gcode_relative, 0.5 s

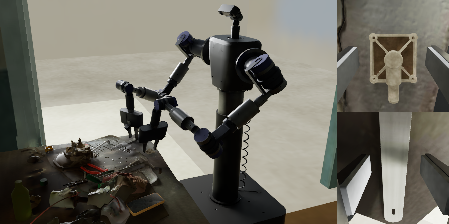R 478 -191 21, -7 -5 -100, 54 -84 1, 45. L 435 -5 21, 6 -34 -94, -98 -18 0, 58. Camera 929 1680 879, -32 -88 -34, -94 34 0

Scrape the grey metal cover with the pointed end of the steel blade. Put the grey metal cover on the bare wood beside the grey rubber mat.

T1 G91 G1 X-0.1 Y0.1 Z27.1 A0.0 B0.2 C0.0 S74.9
T2 G91 G1 X-2.3 Y0.5 Z24.3 A0.2 B0.1 C-0.4 S79.2
